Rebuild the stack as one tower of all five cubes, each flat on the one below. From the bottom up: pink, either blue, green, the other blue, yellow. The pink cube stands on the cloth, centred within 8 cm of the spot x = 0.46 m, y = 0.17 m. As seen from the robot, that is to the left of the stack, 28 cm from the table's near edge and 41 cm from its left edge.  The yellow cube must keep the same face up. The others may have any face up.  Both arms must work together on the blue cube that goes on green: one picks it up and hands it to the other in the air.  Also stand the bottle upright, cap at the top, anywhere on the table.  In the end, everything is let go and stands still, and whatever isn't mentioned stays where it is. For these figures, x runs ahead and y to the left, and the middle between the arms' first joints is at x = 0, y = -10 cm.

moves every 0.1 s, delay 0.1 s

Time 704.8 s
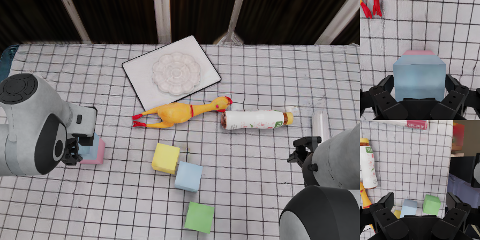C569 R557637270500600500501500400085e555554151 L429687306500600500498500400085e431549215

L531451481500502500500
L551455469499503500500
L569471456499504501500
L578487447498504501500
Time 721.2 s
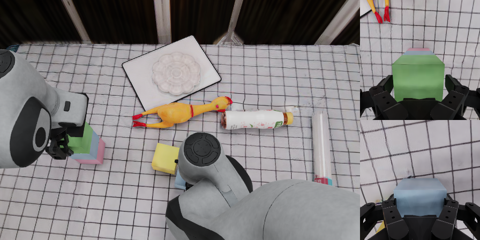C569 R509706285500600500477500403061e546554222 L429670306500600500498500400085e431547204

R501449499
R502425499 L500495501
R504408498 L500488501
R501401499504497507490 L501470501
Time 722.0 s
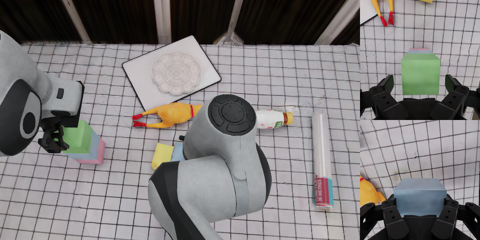C569 R505669289482598501478497402061e549546193 L431657306502600498498498400085e431546198

R485468509506492537490 L568442489502501484500
R483475510506492538490 L578456488501501481500
R481476511506492538490 L581465488500501480500
R480477514506492539490 L580470488500501480500
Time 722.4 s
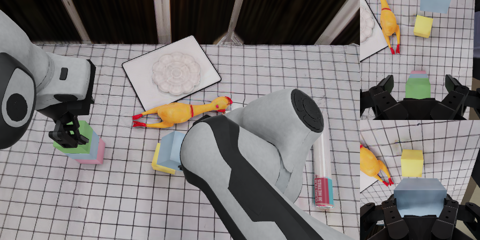C569 R501659292446584504485495401061e553546190 L452638304520598500498500400085e432546188

R478478517506492539490 L579471489500501481500
R480481519506493535490 L566483491500500485500
R482484519506494531490 L554495493500499488500
R486489516505496523490 L532506496500498493500
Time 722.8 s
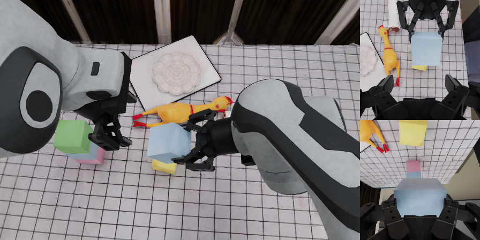C569 R496652296419558503494496400061e555546197 L476630300538592498495500400085e432546186

R490491512504497517490 L516512500500497497500
R494493508503498510490 L504514503501497499500
R496493505503499506490 L500513504501497500500
R498493504503499504490 L499510504502497500500
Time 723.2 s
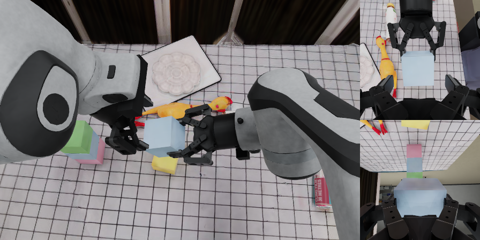C569 R493651299411545502497498400061e554548205 L482631299542590496495498400085e432546186

R499493502502500503490 L499509504502497500500
R499494502502500503490 L499508504502497500500
R500495501502500503490 L498508504502497500500
R500496501 L499507503502498500500
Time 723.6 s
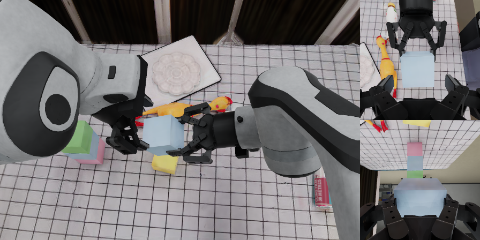C569 R493650299410543502497499400061e554548205 L482632299543590497495499400085e432546187

R500498500 L499505501
L499502501
hold
hold
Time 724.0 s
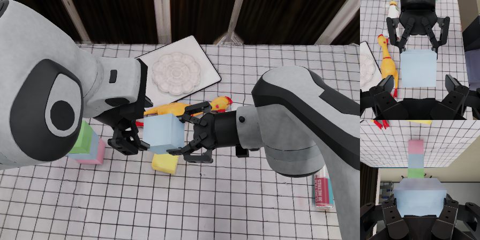C569 R493650300409542502497500400061e555548205 L482634300543590499497500400085e432546187

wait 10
L502502500
L503506499
L507517499
L510528500500499501500
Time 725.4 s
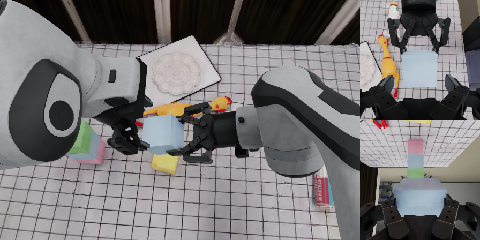C569 R493650299409542502498500400061e555548205 L482633300543590499497500400085e432546187

L512537499
L514542499
L512536500
L509529501
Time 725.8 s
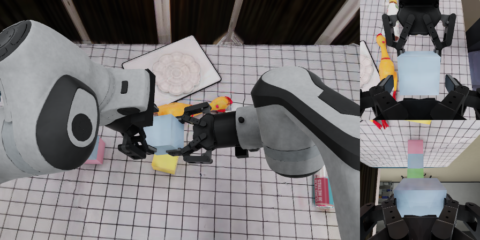C569 R493650299409542502498500400061e555548205 L486641299542591500498501400085e432546189

L505518502
L502511502
L501507501
L501506501
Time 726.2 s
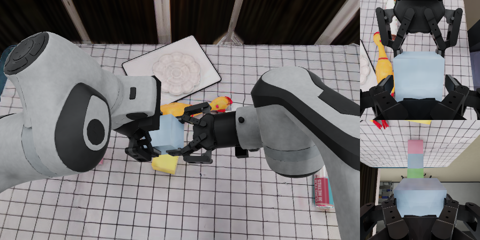C569 R493650299409542502498500400061e555548205 L487645299542591499499500400085e433546192

L501506501
L501506501
L500506501
L499504501
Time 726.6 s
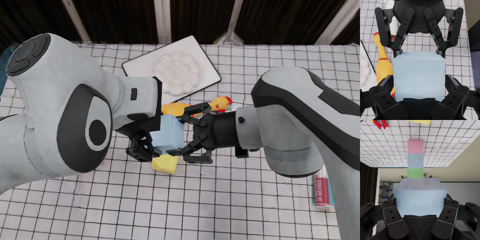C569 R493650299409542502498500400061e555548205 L488646299542591500498500400085e433546192

L499502501
hold
hold
hold
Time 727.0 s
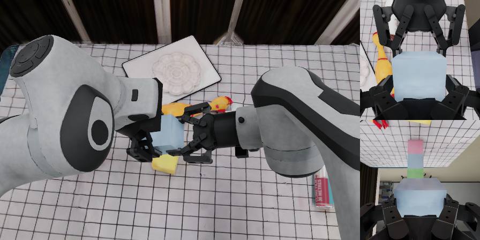C569 R493650299409542502498500400061e555548205 L487647299542591499498500400085e434546193

hold
hold
hold
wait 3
L500498500500500500460
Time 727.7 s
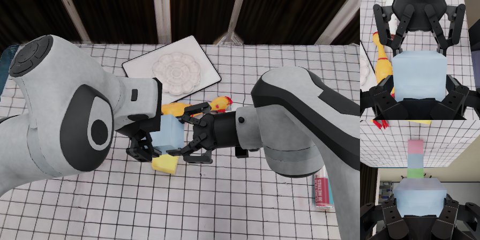C569 R493650299409542502498500400061e555548205 L487647300542591499498500400085e434546193

L500498500500500500460
L500498500500500500460
L500498500500500500460
L500499499499500500460
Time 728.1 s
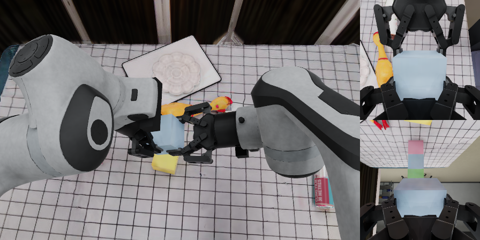C569 R493650300409542502497500400061e555548205 L487647300542591500498501400062e434546193

L500499499499500500460
L500499499499500500460
L500499499499500500460
hold
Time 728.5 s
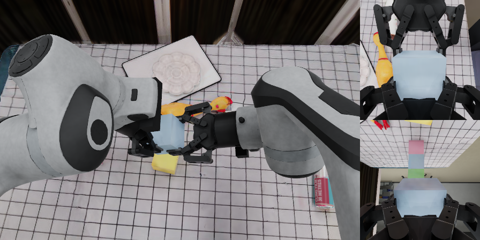C569 R493650300409542503497500400061e555548205 L487647300542591499497501400062e434546193

hold
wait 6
R500500500500500500524
R500500500500500500524
R500500500500500500524
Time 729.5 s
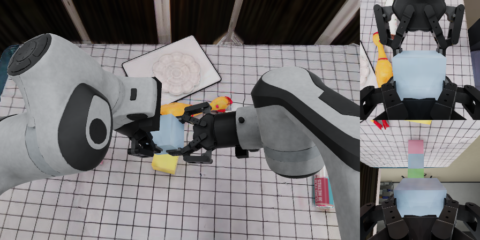C569 R493650299409542503497500400064e555548205 L487647299542591499497500400062e434546193

R501500500500500500518
R501500501500500500509
L500502500
L500502500
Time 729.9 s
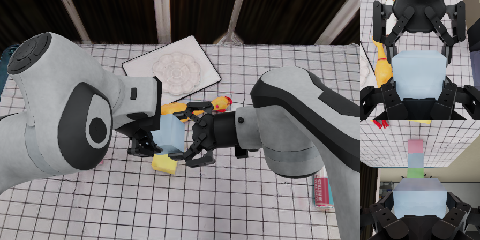C569 R493650299409542502497500400085e555548205 L487647299542591499497500400062e434546193

L500502500
L500502500
L499502500
L499502500
L499502501
R508498501 L493498501500500502490
R514495500 L488494502501500503490
R531489501500500499500 L470486503501500507490
R547484501500499498500 L454478505501500510490
R566491510500499493500 L432476506500500514490
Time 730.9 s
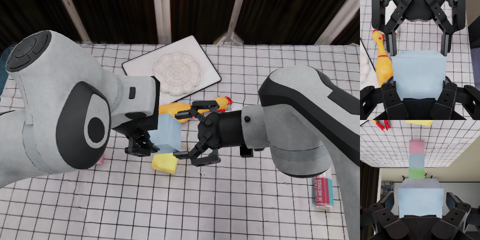C569 R497648300409542503497500400085e556548204 L484646300539592499497500400062e433546192

R577500519499498488500 L416478506500499516490
R578517530499498483500 L407484506500499518490
R575530538499497479500 L405490505500499518490
R570543544498497477500 L407495504500500518490
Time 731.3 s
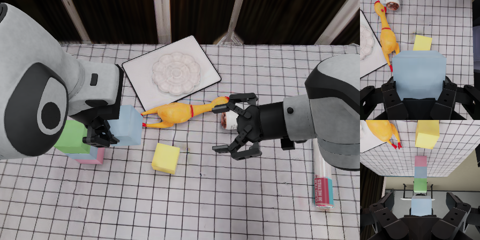C569 R521648304415552504497502400085e559548204 L460642304523597500498500400062e432546190

R569551549497497476500 L409497504500501518490
R570556553498497475500 L425504503499502515490
R571556555498497475500 L439510503499502512490
R573556555498497474500 L464513502499503507490
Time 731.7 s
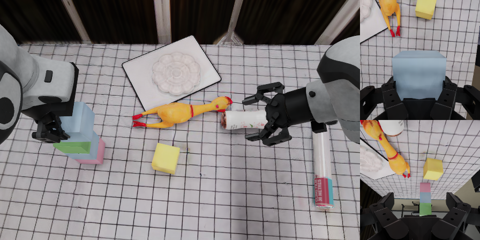C569 R542659314428570502500502400085e560551215 L433642306505600501500501400062e431546190

R574555555498497474500 L481515503499503504490
R566559552499497476500 L492511504500503502490
R558563550499497477500 L495507504501503502490
R535562538499498483500 L496503504502503502490
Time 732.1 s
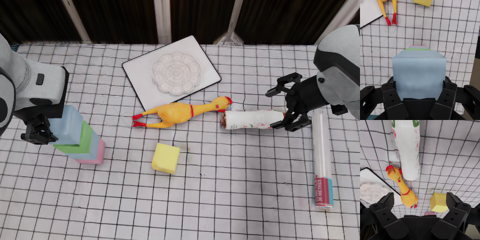C569 R563673326446584500502501400085e562558229 L428646305501600498500498400062e431546192

R515560528499498488500 L496501504502503501490
R502546519499499492500 L496500504502503501490
R496534514500498495500 L497500503502503501490
R496520512500498496500 L497501502502503501490
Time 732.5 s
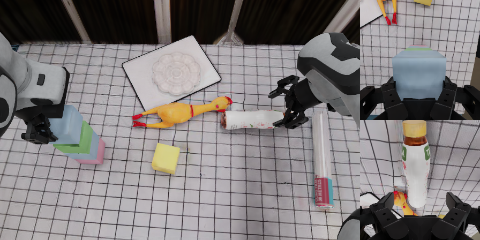C569 R569688331455589498503499400085e562565239 L427646306501600499499499400062e431546193

R499511512501499497500 L497501501
R501507511501499497500 L498501500
R501507510501499497500 L499502499
R501507509 L500502498
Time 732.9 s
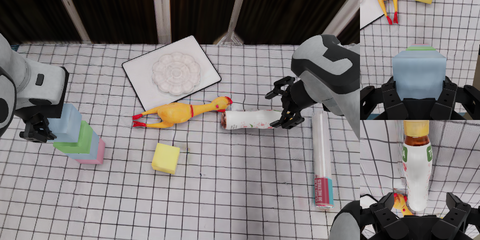C569 R568690332456590497503499400085e561566241 L427646307500600500497500400062e431546193

R501508508 L500501498
R501508507
R500507505
R500504503
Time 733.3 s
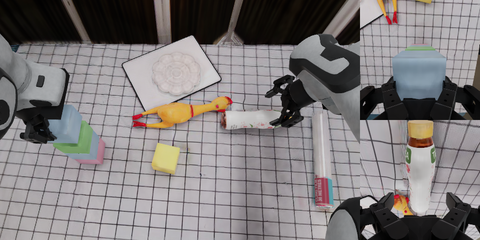C569 R568691333457590498504499400085e561567242 L426647306500600500497500400062e431546193

R500502502
hold
R501498500
R500498499
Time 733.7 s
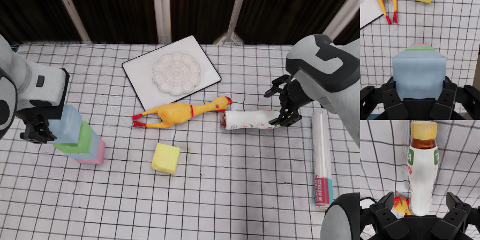C569 R568692334458591497505499400085e561568243 L426647307500600500497500400062e431546193

R500498498
R500499498
R500499498
R500499498
R500499498
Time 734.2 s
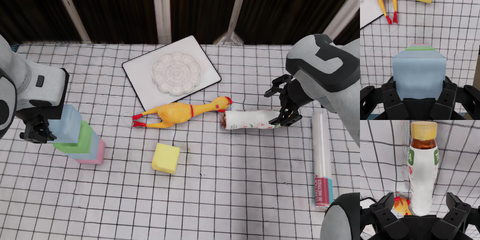C569 R568692335458591497504499400085e561568243 L426647307500600500497500400062e431546193

R500499498
R500499498
R500499498
R500499498 L500502499
R500499498 L500503499
R500499498 L500507500
R500499498 L500511500
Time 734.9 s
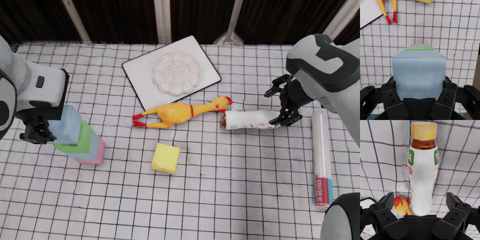C569 R568692335458591498504499400085e561568243 L426647306500600500497500400062e431546192

R499499498 L500513501
R499499498 L500515501
R499498498 L500513502
R499498499 L500511503
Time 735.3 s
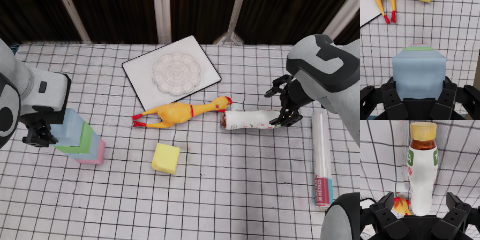C569 R568692334458591497504499400085e561568243 L427650305500600500497500400062e431546192

R499498499 L500508504
L500506505
L499505506
L499504506
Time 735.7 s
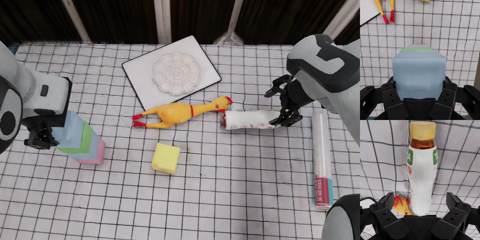C569 R568692334458591498504499400085e561568242 L427651305500600500497500400062e431546193

L500504505
L500503504
L500501504
L500499503
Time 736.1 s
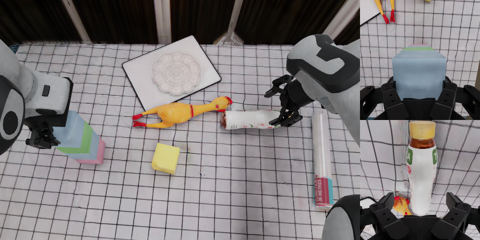C569 R568692334458591498504499400085e561567242 L427653305500600500497500400062e431546194

L500498503
L500498502
L500498502
hold
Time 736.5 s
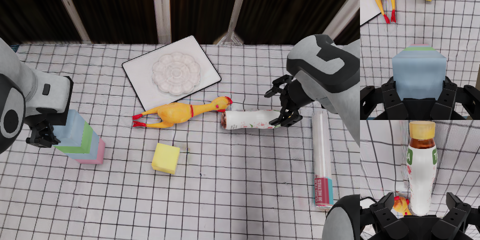C569 R568692334458591497504499400085e561567242 L426652306500600501497501400062e431546194

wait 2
L500500498
L500500498
L500500498
L500500498
L500500498
L500500498
L500500498499499500524
